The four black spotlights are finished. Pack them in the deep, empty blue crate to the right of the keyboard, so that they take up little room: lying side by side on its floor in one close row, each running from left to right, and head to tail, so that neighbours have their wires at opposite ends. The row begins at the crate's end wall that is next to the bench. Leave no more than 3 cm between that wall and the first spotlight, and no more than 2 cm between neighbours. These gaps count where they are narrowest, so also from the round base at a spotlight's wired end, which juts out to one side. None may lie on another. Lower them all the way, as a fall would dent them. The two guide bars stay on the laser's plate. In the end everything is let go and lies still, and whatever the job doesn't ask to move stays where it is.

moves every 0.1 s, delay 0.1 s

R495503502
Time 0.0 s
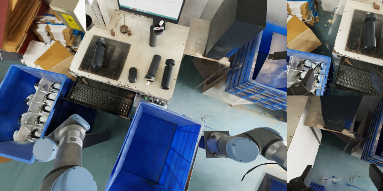C576 R635617321502588547600499497088 L367617322500587549600501498088

R490505505499501500500
R476512511497502499500
R466517516495503498500
R450524523495504496494
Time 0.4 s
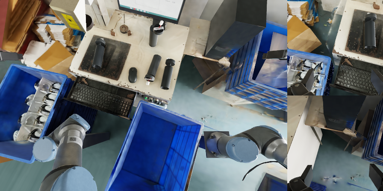C576 R630620324504589545600498495088 L367617322500587549600501498088

R442528527495506494494
R434531530496509493493
R433531530497511492500
R432531531500513492500
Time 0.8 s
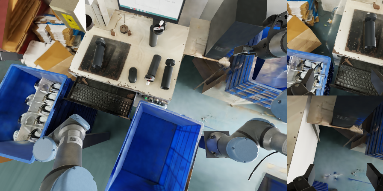C576 R608630333514591539599490487081 L367617322500587549600501498088

R432531531501513491500
R432530532504514491500
R431529532505515490500
R431529532508516490500
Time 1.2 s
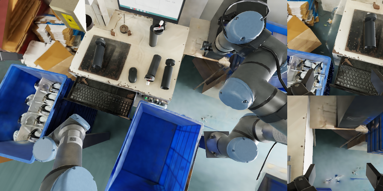C576 R583642345531588537593480470080 L367617322500587549600501498088

R431529532509515490500
R431529532511515491500
R431529532512514491500
R431529532514514491500
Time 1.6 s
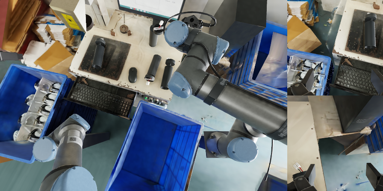C576 R558652357548578539582474450080 L367617322500587549600501498088

R431529533515513491500
R432530534517512492500
R432530534517510492500
R433531535518508492500
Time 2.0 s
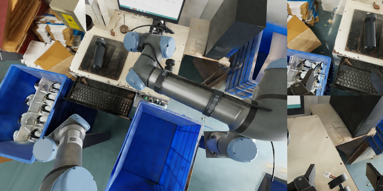C576 R533663369563564544570477432080 L367617322500587549600501498088

R433531536519508493500
R438534539520506494500
R441535541520505495500
R457535541517502496500
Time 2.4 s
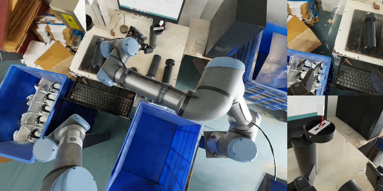C576 R509675382572547551562490422080 L367617322500587549600501498088

R469532540514502497500
R494527536508501497500
R509524534504502498500
R518516523
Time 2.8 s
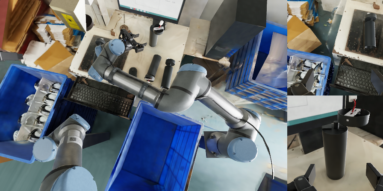C576 R500686397575535556559500420080 L367617322500587549600501498088

R514510515
R508504505
R503499503
R500498501
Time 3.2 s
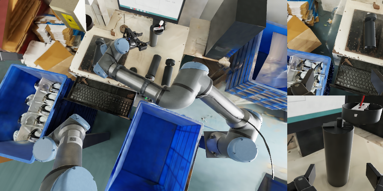C576 R505690402576535555559499419080 L367617322500587549600501498088

R500498501
hold
hold
hold
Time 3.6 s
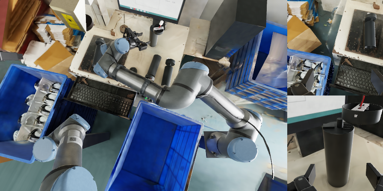C576 R505689402576535555559499419080 L367617322500587549600501498088

hold
R504501503
R508503507
R519509514500499500500
R527512520
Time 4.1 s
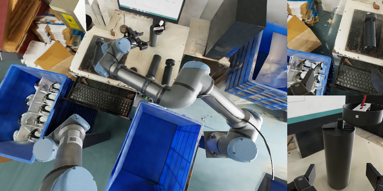C576 R507690403576535555559500419080 L367617322500587549600501498088

R530513521
R526511519
R518509513
R514506510
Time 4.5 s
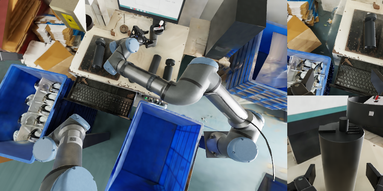C576 R516695410575535556560500420080 L367617322500587549600501498088

R507503505500500499460
R503501502500500499460
R500500500500500500460
R500502500500500500460
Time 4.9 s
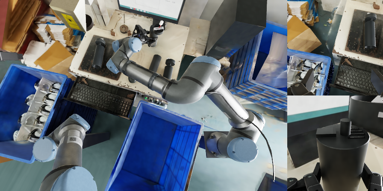C576 R519695412576534556560500420062 L367617322500587549600501498088

R500502499500500500460
R500502499500500500460
hold
hold
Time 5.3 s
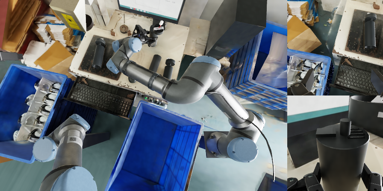C576 R519695413575534556560500420062 L367617322500587549600501498088

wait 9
R500496499
R500490499
R500474497499500499490
R499460495498500499490
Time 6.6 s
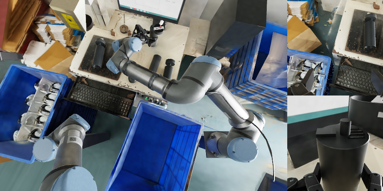C576 R519693412576534556560499420062 L367617322500587549600501498088

R499448478491499496490
R499445463485498493490
R500450443477496491490
R501459435474496490490
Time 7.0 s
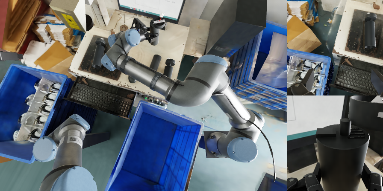C576 R519676403577536552560485422062 L367617322500587549600501498088

R502475425471495492490
R503486423470495493490
R504500421470493496490
R505506421471492497490
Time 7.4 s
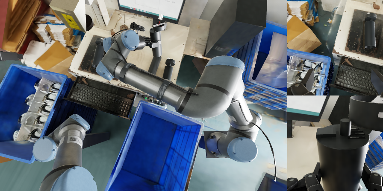C576 R520668376578546542561452437062 L367617322500587549600501498088

R505513422472489500490
R505516423472488501490
R505520424473485502490
R505523424473484502490
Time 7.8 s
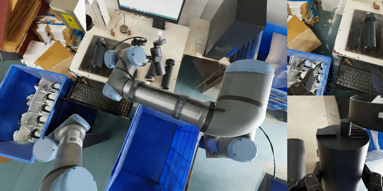C576 R522673348574559533567434468062 L367617322500587549600501498088

R505525425474481504490
R505526426475479505490
R505527426476476505490
R505528426477475505490
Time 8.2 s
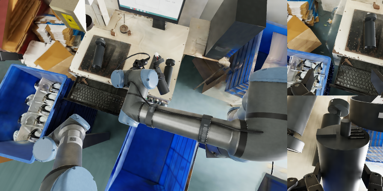C576 R524683320563572528573433508062 L367617322500587549600501498088

R505530427478473504490
R505531428479472505490
R506534429480469504490
R506535430480468504490
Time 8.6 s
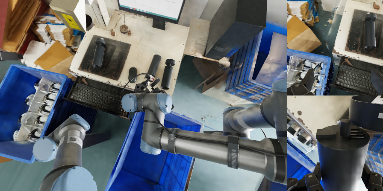C576 R526694293550583526567445550062 L367617322500587549600501498088

R507539432482467503490
R507541434483468503490
R510548439485469502490
R511553444486471501490
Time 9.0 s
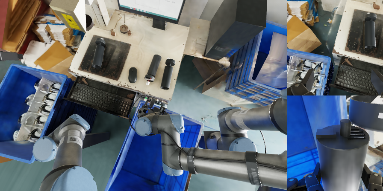C576 R529709269536590523541462583062 L367617322500587549600501498088

R512563457489477499490
R513569466491483498490
R512575478494491497490
R512576483495496497490
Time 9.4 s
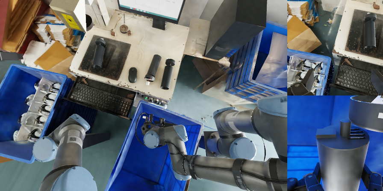C576 R533732253531593520516475595062 L367617322500587549600501498088

R510578490496502497490
R511578492496505497490
R510578495498508497490
R508578497499509498490
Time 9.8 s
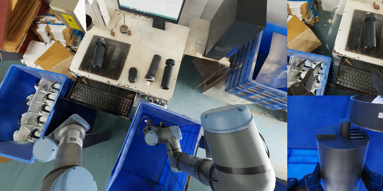C576 R536760249535593514517479596062 L367617322500587549600501498088

R508579499500510498490
R508579501500510498490
R508577503500510499490
R508574505500509499490
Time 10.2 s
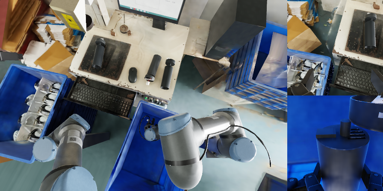C576 R539789249538592509528479594062 L367617322500587549600501498088

R507563506500506500490
R505552507500503499490
R503534506
R502522505
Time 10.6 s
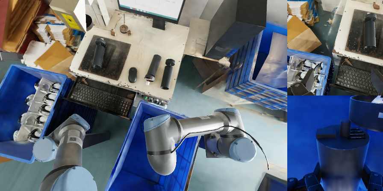C576 R541811251540592507534479591062 L367617322500587549600501498088

R501509502
R500504501
hold
hold
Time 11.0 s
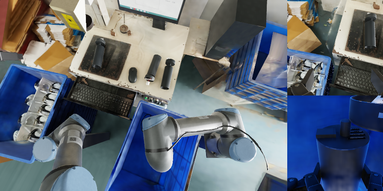C576 R542815252540592507534478591062 L367617322500587549600501498088

hold
R501505502
R501510503
R501515504
R501517503
R502516503
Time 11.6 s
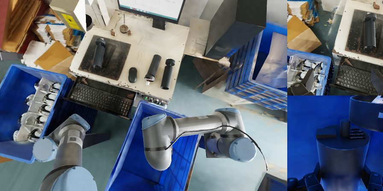C576 R542819253540592507534478591062 L367617322500587549600501498088

R501514503
R501510502
R500508502
R500504501501500501514
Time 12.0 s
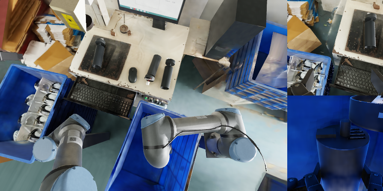C576 R542823254540592507534478591062 L367617322500587549600501498088

R499501501501500501509
R500499500500500500509
R501500500500500500505
hold
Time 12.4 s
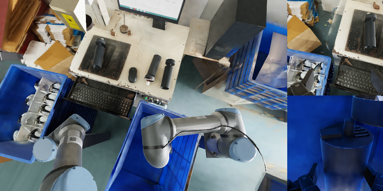C576 R543824254539592507534478591071 L367617322500587549600501498088

hold
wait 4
R498495499 L502504503500500499500
R496490499 L504508506499500497500
R490477498 L510520515499500493500
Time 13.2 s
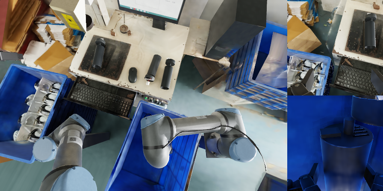C576 R542823254539592507534478591071 L367617322501587549600500498088

R486468497 L513529521498500490500
R480452494497495500500 L520543531497499486494
R477443492494490501500 L524550537495499484494
R477432494489479503500 L528557541494498482493
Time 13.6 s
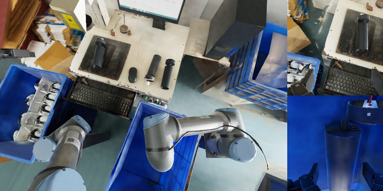C576 R537810253539592507531480593071 L372629330512588547599487499085

R479429496486472505500 L529558542493498482500
R483429501484466506500 L530559542493497483500
R484432504485465506500 L531560542493497484500
R487435508485465507500 L531560541493498486500
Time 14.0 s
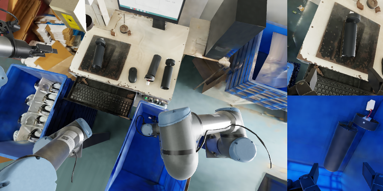C576 R530785252532595503497498600071 L383650346530586540594465503080

R486435509486465508500 L532560541493499487500
R486435511486465509500 L533559540495501491500
R485434513487464509500 L535559539497503493500
R483432517487465509505 L537557536502508499500
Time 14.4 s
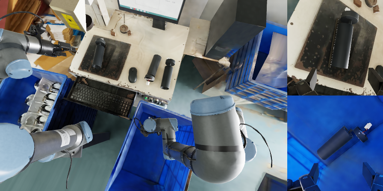C576 R525761255522597498453513587071 L394671361543584534588453507080

R481431520488466509505 L538555533505511503500
R478430525489468509506 L533546526507512507500
R477430529489469510500 L528541520506510507500
R477433536491473509500 L517527513504505504500
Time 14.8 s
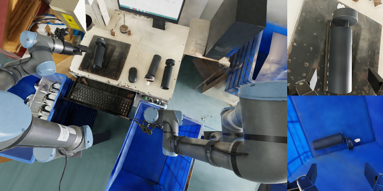C576 R519737263514599490420517557076 L407690372544584533590456493080

R478435540492476508500 L511519508
R480441548495483505500 L504508503
R482445554496487503500 L503504500
R486452561497493500500 L500501500
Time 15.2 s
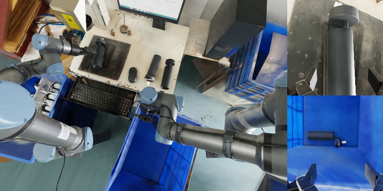C576 R511714278509598484406514531077 L411696375543584534590458489080

R488456564498495499500
R491461567499498497500
R493464569499499497500
R495467572499501496500
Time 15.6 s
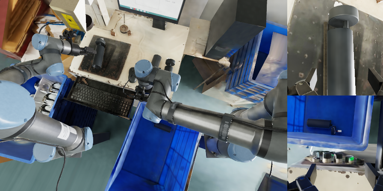C576 R507698302512598482404516525077 L411696375543584534590458489080

R497470573500502495500
R499474575501503494500
R501477575501504493500
R503484575500504493500
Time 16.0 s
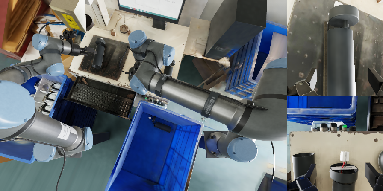C576 R506687328518597482406523527077 L411696375543584534590458490080

R505489572501503493500
R508503559501502495500
R509512547501502496500
R511525526500501497500
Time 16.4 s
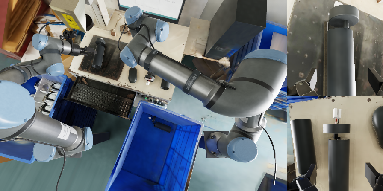C576 R508685353525595482410529531077 L411696375543584534590458490080

R511531514
R509529501
R506521499
R503510498
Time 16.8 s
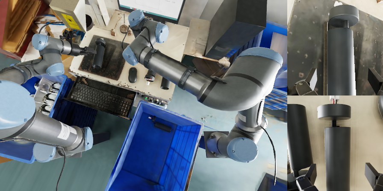C576 R512695357527595481410531532077 L411696375543584534590458490080

R501503500
hold
R500498501
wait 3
R501504500499501498500
R502509500499501495500
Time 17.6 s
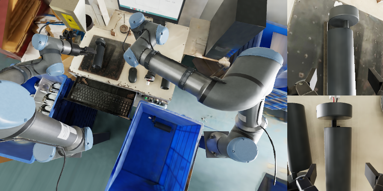C576 R512696357527594481411532532077 L411696375543584534590458490080

R506523498498500492500
R509534496497499491500
R511537493497500494500
R511533493499500497500
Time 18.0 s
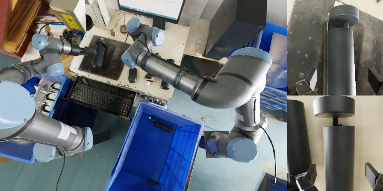C576 R514704357535591479414540531077 L411696375543584534590458490080

R509524494
R507517496
R503508497500500500460
R501503498500500500460
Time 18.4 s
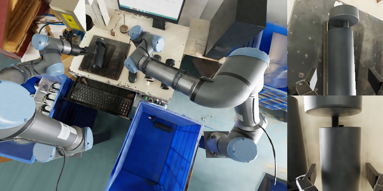C576 R518713355536591479414541531077 L411696375543584534590458490080

R500499500500500500460
R500499500500500500460
R500499500499500500460
R499498500500500500460
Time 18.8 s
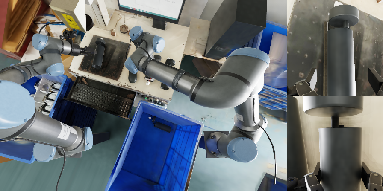C576 R518713354536591479414541531061 L411696375543584534590458490080

hold
hold
hold
hold
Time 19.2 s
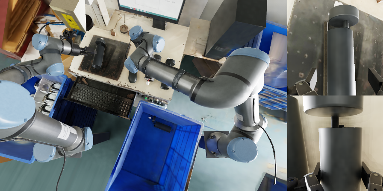C576 R518712354536591478414541531061 L411696375543584534590458490080

R500494499
R500488500
R500473497
R499463494501498501490
R497460477502492502490
R495466463504487503490
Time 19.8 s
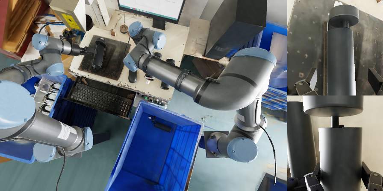C576 R517703353536591480414541529061 L411696375543584534590458490080

R493478442506481504490
R494487432508478504490
R495497424508474504490
R497503424508473503490
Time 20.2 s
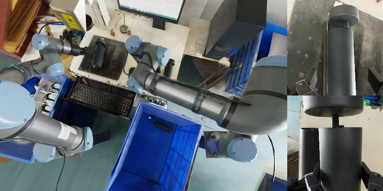C576 R515695332535594495407535510061 L411696375543584534590458490080

R500509424508472503490
R502512424508471502490
R504516425508470501490
R504518425507469500490
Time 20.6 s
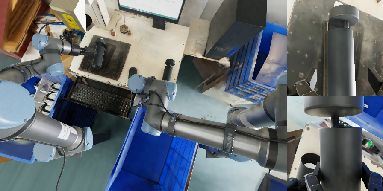C576 R515698304529594517408532480062 L411696375543584534590458490080

R506524425507468498490
R507527425506467497490
R509537429505470495490
R510543434503473495490
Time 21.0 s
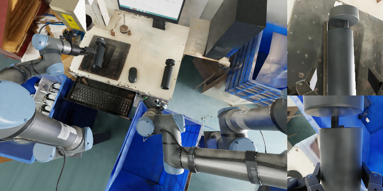C576 R518707276521591535423538448062 L411696375543584534590458490080

R511556445501480493490
R512564452500484492490
R510573462498489491490
R508576467498490491490
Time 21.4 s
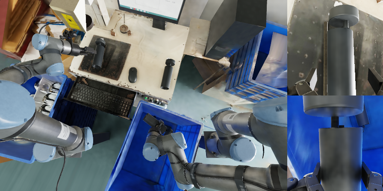C576 R521728256519589541442544431062 L411696375543584534590458490080

R506578474497492491490
R506579476497493492490
R504580479497494493490
R504581481497494494490
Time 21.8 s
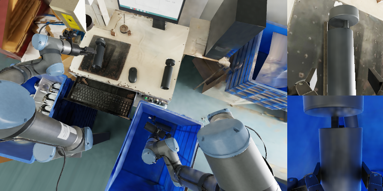C576 R523756246524589540454546424062 L411696375543584534590458490080

R504582484498494495490
R504582486498494496490
R504581491498494497490
R505580495498494498490
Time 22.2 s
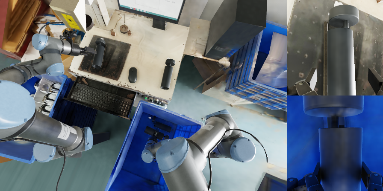C576 R524786240526588539463547420062 L411696375543584534590458490080

R505568501499496499490
R505558504501497500490
R503538506
R503526505
